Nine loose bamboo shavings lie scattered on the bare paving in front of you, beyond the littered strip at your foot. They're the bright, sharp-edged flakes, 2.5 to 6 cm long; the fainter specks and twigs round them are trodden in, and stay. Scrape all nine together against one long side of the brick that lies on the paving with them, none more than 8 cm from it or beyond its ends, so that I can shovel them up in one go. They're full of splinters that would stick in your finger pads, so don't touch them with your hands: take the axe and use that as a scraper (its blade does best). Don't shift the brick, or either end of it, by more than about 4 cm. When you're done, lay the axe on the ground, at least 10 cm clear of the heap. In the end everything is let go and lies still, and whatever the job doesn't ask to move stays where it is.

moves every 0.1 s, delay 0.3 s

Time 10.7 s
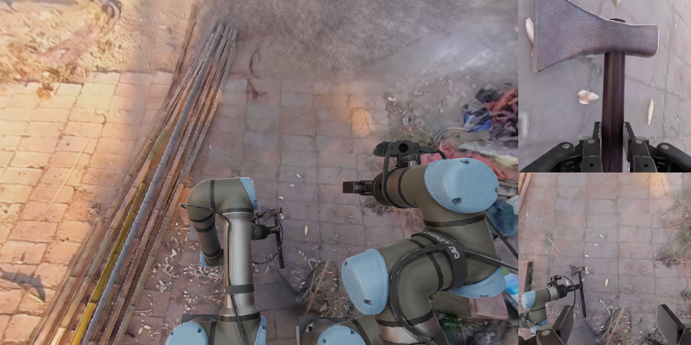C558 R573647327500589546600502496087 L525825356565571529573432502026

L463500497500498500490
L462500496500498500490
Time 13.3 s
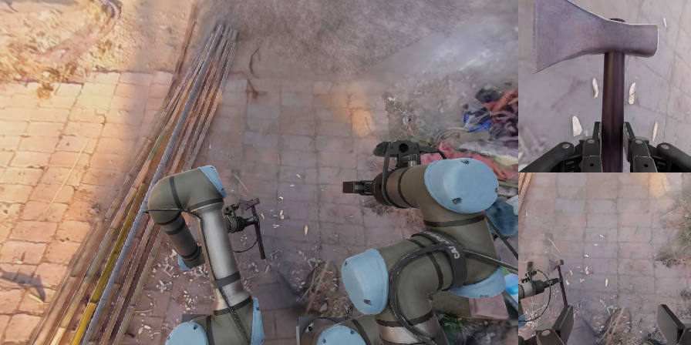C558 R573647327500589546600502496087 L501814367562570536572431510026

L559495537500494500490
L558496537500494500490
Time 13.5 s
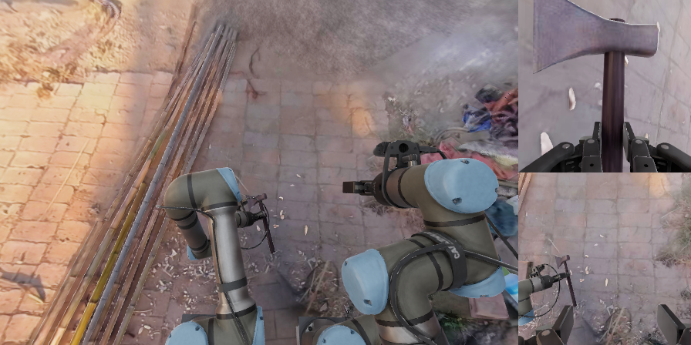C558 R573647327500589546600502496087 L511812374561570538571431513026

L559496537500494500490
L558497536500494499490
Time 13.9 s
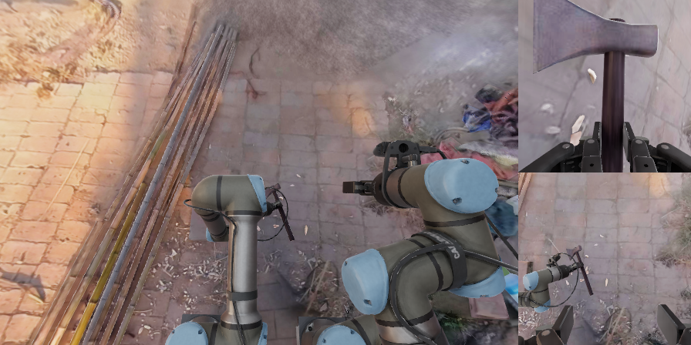C558 R573647327500589546600502496087 L535810389557570543570431519026

L559498537500494500490
L559499537500494500490
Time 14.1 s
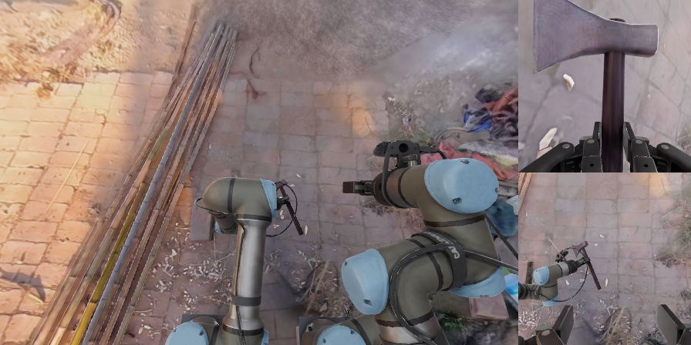C558 R573647327500589546600502496087 L546810396557569545568430521026

L559499537500494500490
L558500537500494499490
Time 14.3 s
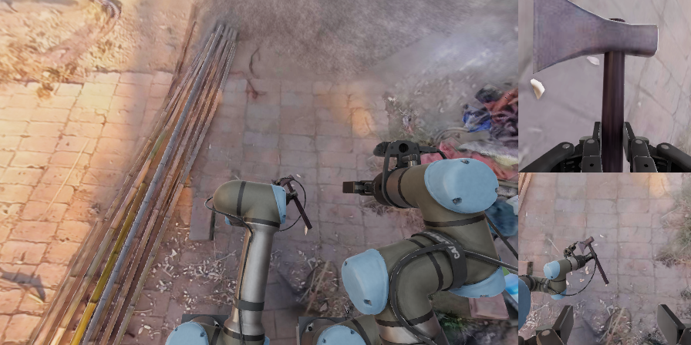C558 R573647327500589546600502496087 L556809403555569547567430524026

L558500537500494499490
L558501537500495499490
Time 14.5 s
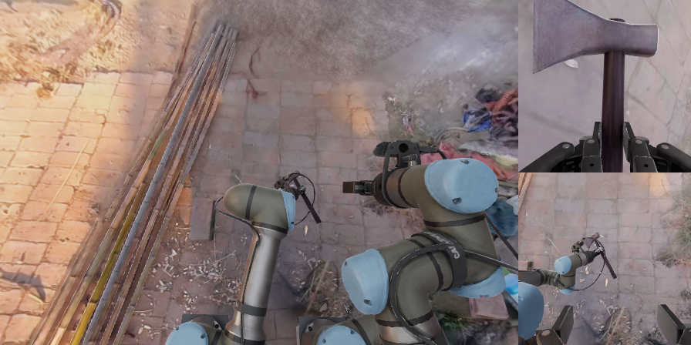C558 R573647327500589546600502496087 L567809410553569549566430527026

L558501537500495500490
L553502533500495500490
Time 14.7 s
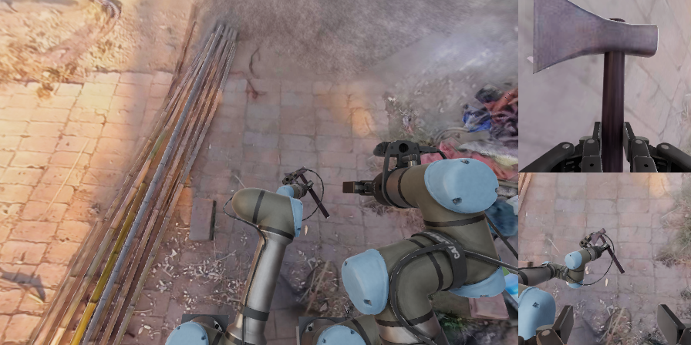C558 R573647327500589546600502496087 L575809416552569551565430528026

L548503530500495500490
L536504522500496500490
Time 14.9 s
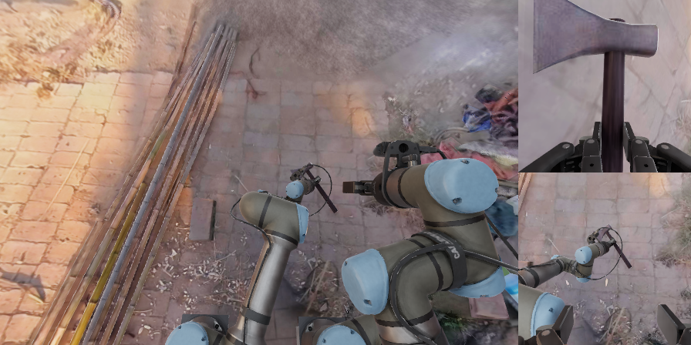C558 R573647327500589546600502496087 L588809424550569552564429531026

L528502518500497500490
L514501509
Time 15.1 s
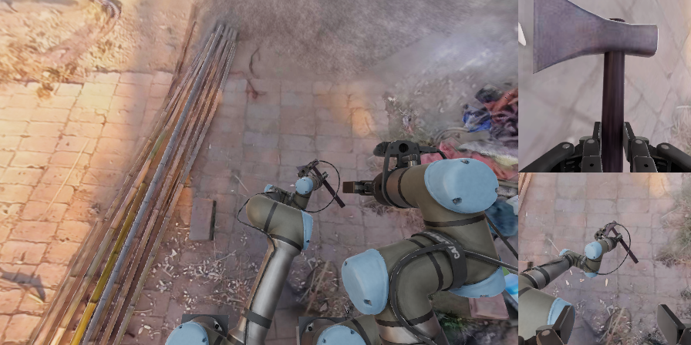C558 R573647327500589546600502496087 L597810430549569554563430533026

L507500504
hold
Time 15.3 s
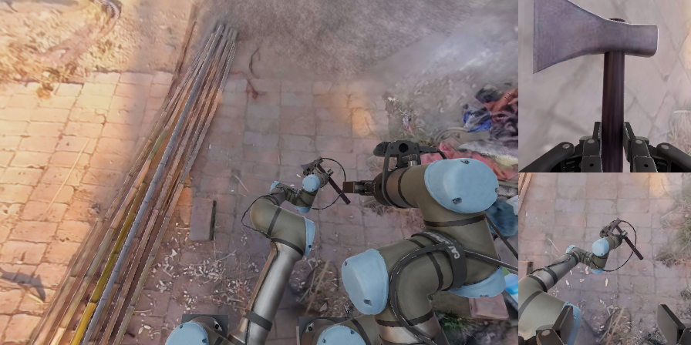C558 R573647327500589546600502496087 L603810433547569555562430534026

hold
hold
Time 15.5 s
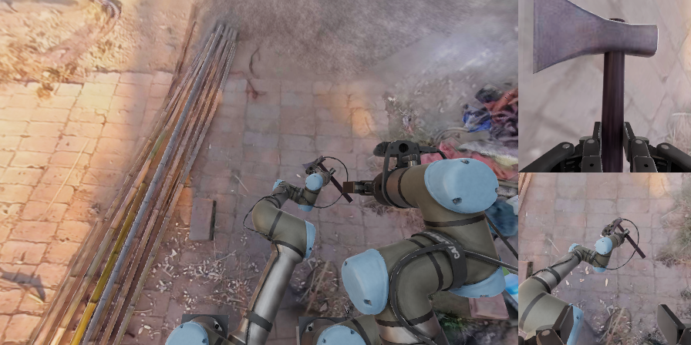C558 R573647327500589546600502496087 L604810435547569555562430535026

hold
L498501509502495498490
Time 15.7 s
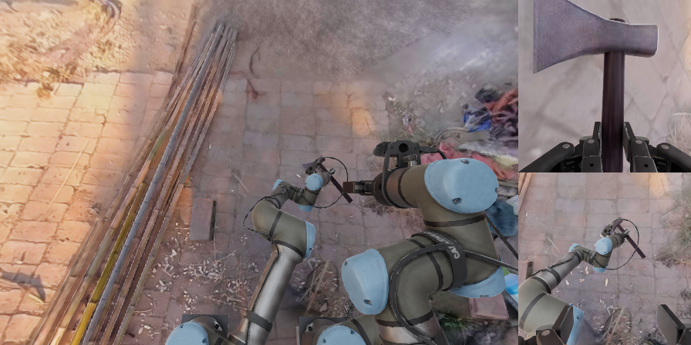C558 R573647327500589546600502496087 L604811434547569555562430535026

L497502517503489496490
L495503527505483493490
L495504530505481493490
L495507525505485494490
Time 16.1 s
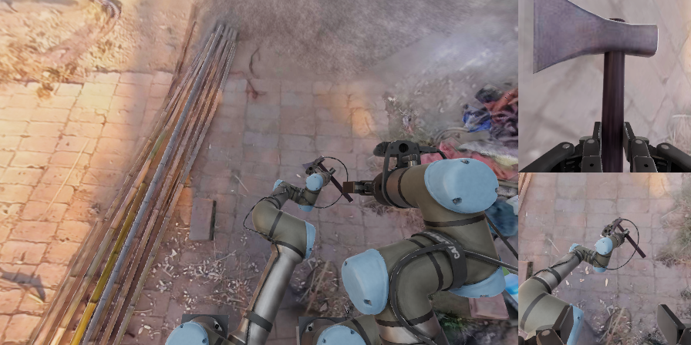C558 R573647327500589546600502496087 L604811437545567559558428537026

L496508517503489496490
L497511505501495498490
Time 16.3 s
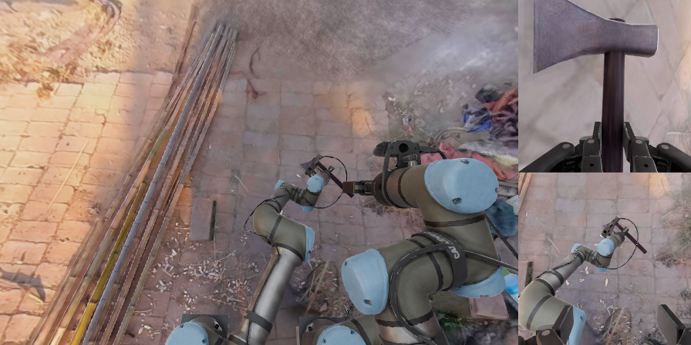C558 R573647327500589546600502496087 L603811441542564564552425540026

L497510501
L498507498
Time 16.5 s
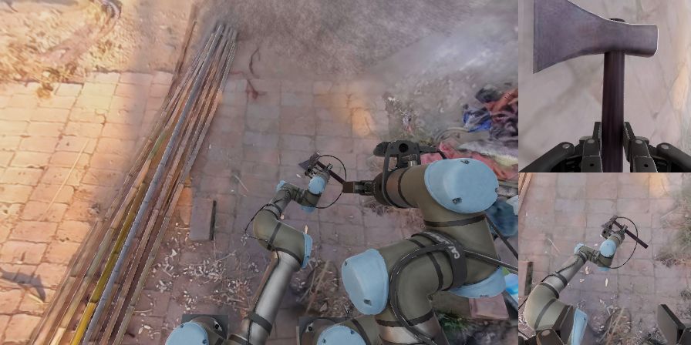C558 R573647327500589546600502496087 L602813446537560571545421543026

L499502500
hold
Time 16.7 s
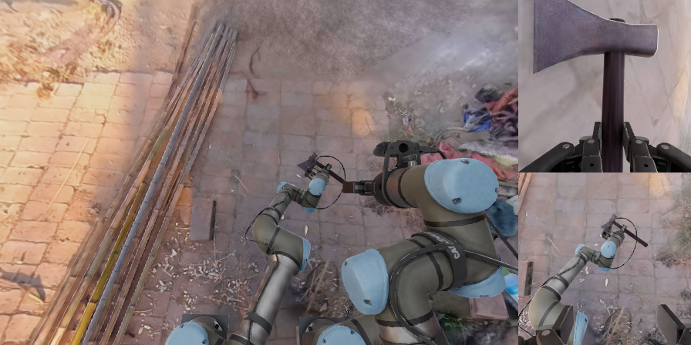C558 R573647327500589546600502496087 L602815447536559572543421543026

hold
hold
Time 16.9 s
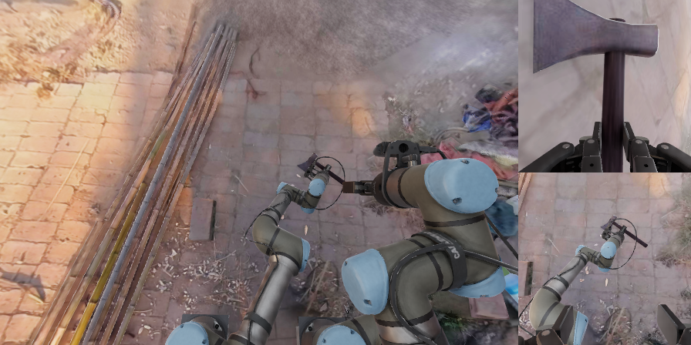C558 R573647327500589546600502496087 L602815446536559572543421543026

L493502494500499500490
L487503488500497500490
L478504481500495500490
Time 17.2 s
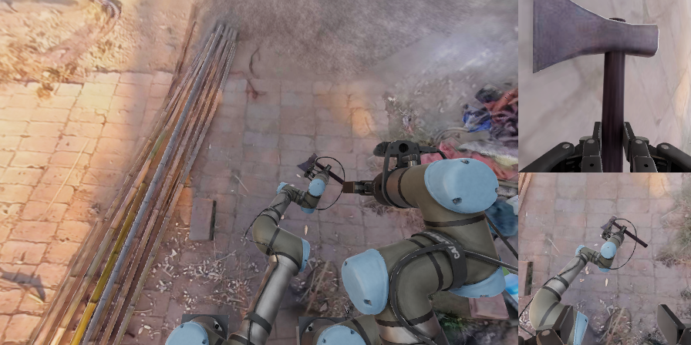C558 R573647327500589546600502496087 L602815446536559572543421543026

L476499480501494499490
L474499477500493499490
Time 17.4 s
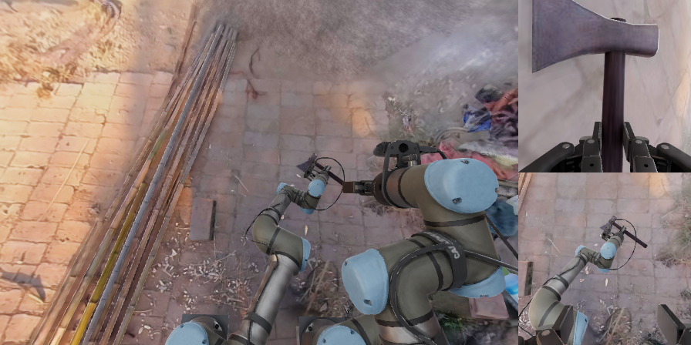C558 R573647327500589546600502496087 L599817444535560572543421544025

L473499477500492499490
L473499477500490499490
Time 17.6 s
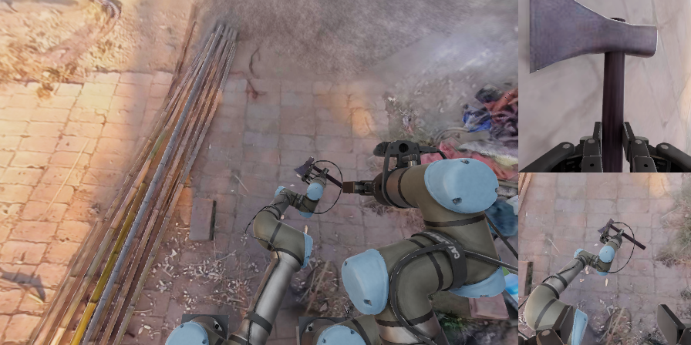C558 R573647327500589546600502496087 L595818440533560573541421546025

L473499476501489498490
L474499476500488498490
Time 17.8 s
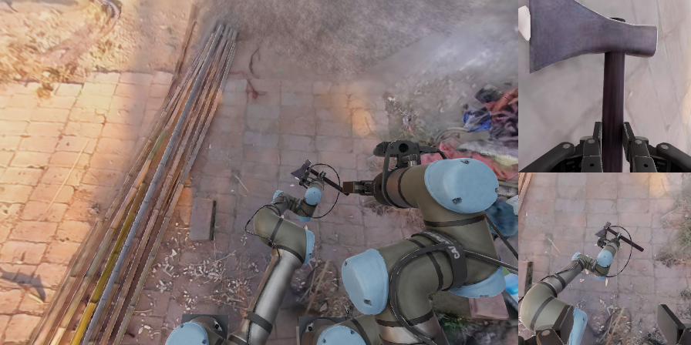C558 R573647327500589546600502496087 L591818437530560574539421547025

L474500476500487497490
L476500475500487497490
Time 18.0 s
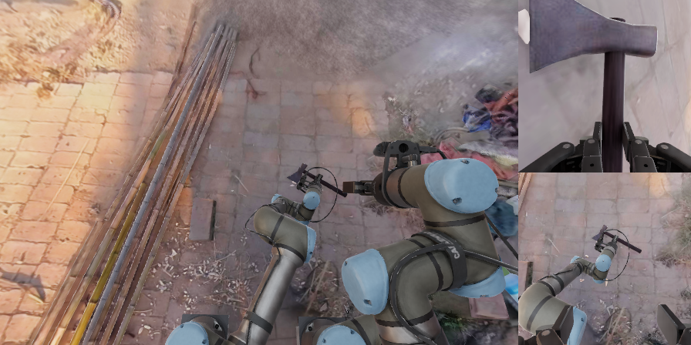C558 R573647327500589546600502496087 L585819431525560576534421551025

L476500474500487497490
L481499471500492498490
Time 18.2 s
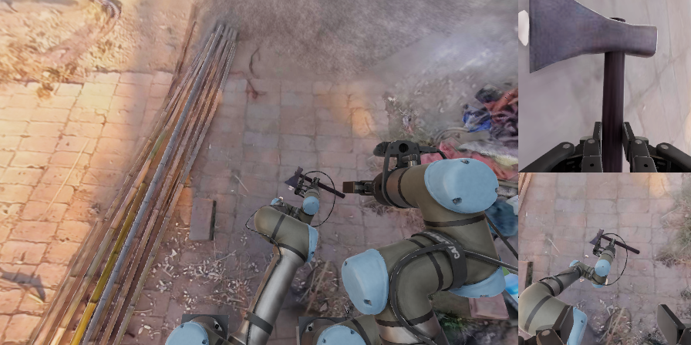C558 R573647327500589546600502496087 L580820426519560578529421553025

L484499469500496498490
L490499466500502499490
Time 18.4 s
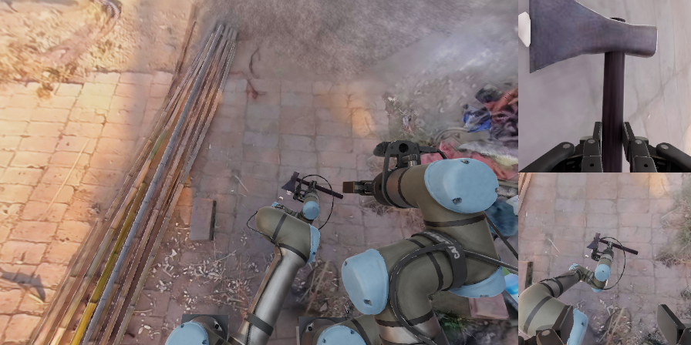C558 R573647327500589546600502496087 L577820423515559579524420555025

L492500465500506499490
L495500464500511500490
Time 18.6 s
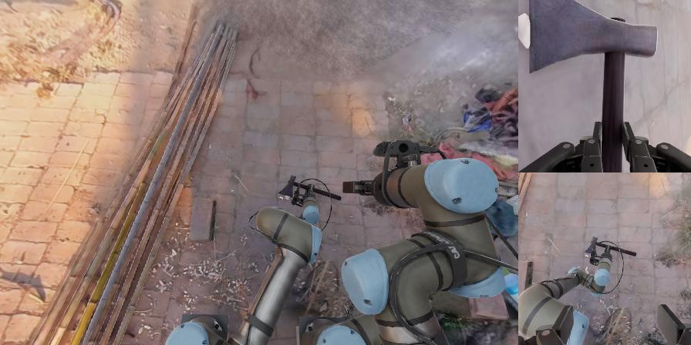C558 R573647327500589546600502496087 L572821416512560579521420557025

L495499465500513500490
L493500465500515501490
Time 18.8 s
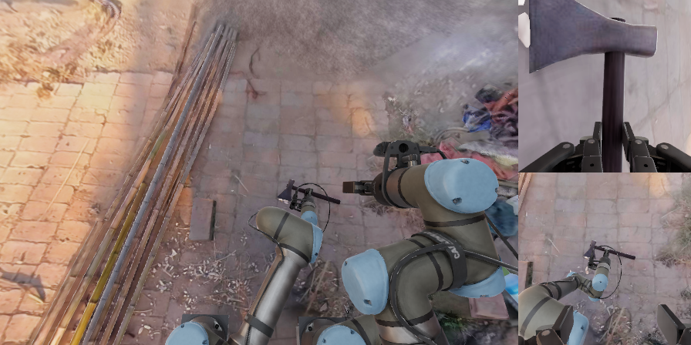C558 R573647327500589546600502496087 L571821409514560579522420556025

L493499465501516501490
L491500465501517501490
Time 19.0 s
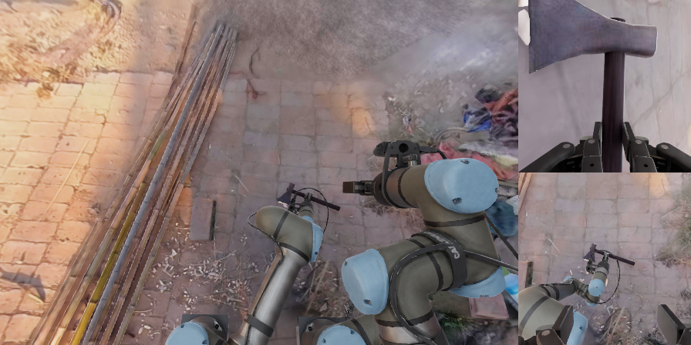C558 R573647327500589546600502496087 L570822402521560577526421555025

L491500466500517501490
L489500467500517501490
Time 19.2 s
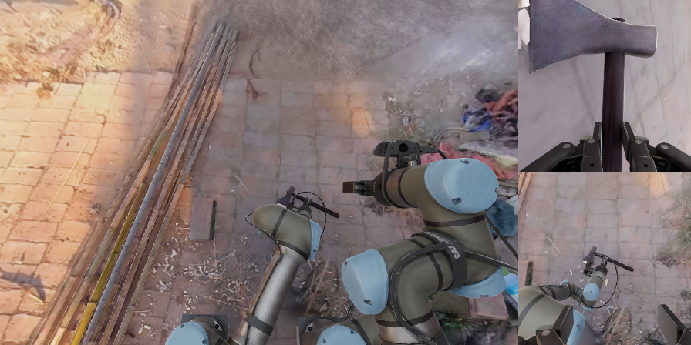C558 R573647327500589546600502496087 L568822395528560575532421552025

L487499467500518501490
L484499467500518501490
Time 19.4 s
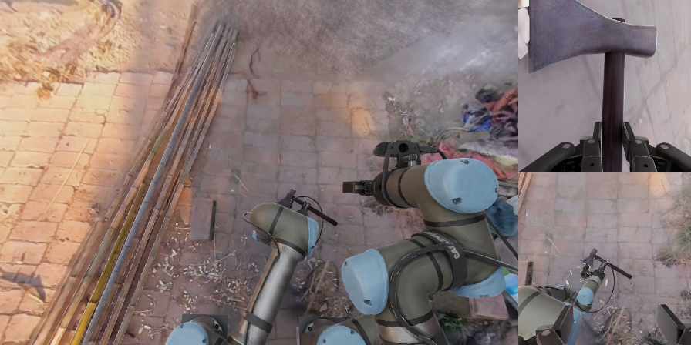C558 R573647327500589546600502496087 L567823389536560571538421548025

L483500468500518501490
L482500470500518501490
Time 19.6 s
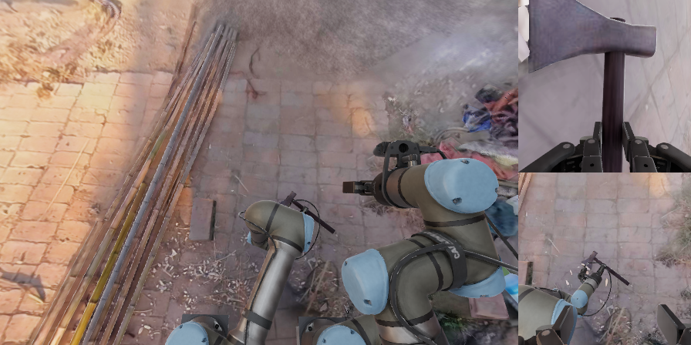C558 R573647327500589546600502496087 L565823382543561567544421544025

L480500471501518501490
L477501471500518501490
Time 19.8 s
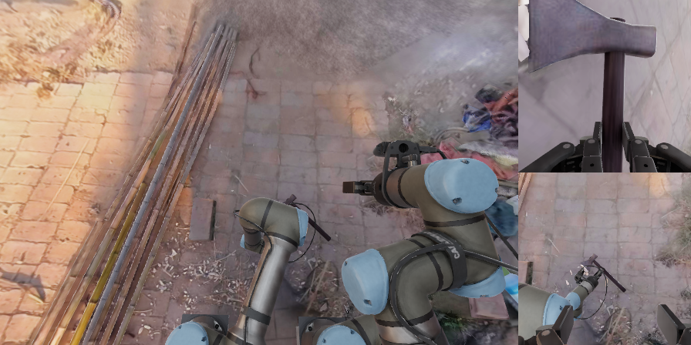C558 R573647327500589546600502496087 L561824376550562561549422539025

L476500473501517501490
L474501474500517502490
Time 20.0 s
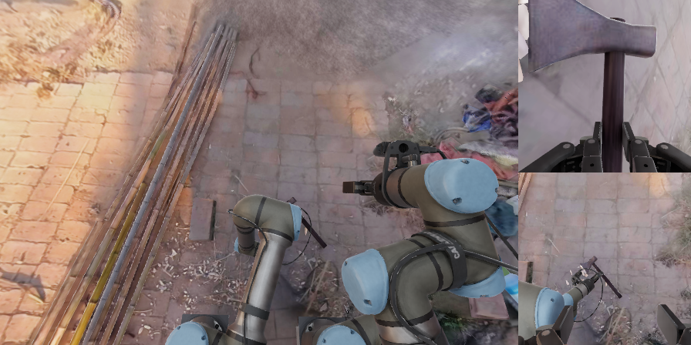C558 R573647327500589546600502496087 L558824371556562555554422533025

L473500476500516502490
L471500478500516501490
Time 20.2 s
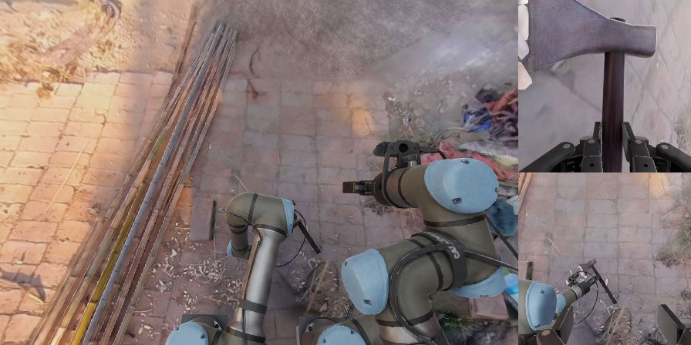C558 R573647327500589546600502496087 L553825365562562548558423526025

L470501479500516501490
L468500482501515501490
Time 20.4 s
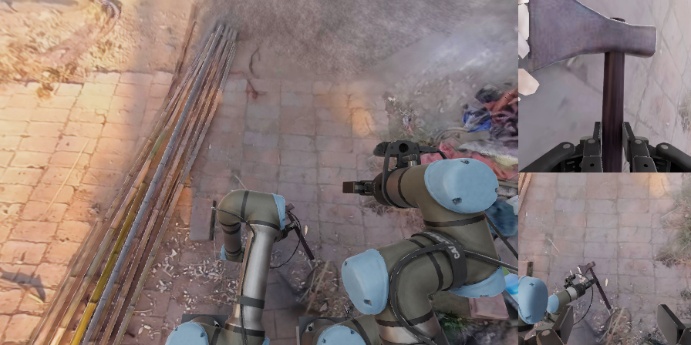C558 R573647327500589546600502496087 L550825362564563543561423521025

L467500483501514501490
L466500486501512501490
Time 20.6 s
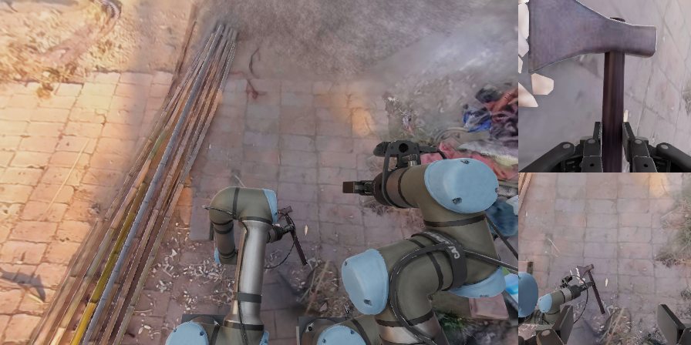C558 R573647327500589546600502496087 L543826357569564535563424514025

L466500488500512501490
L465500491500510501490
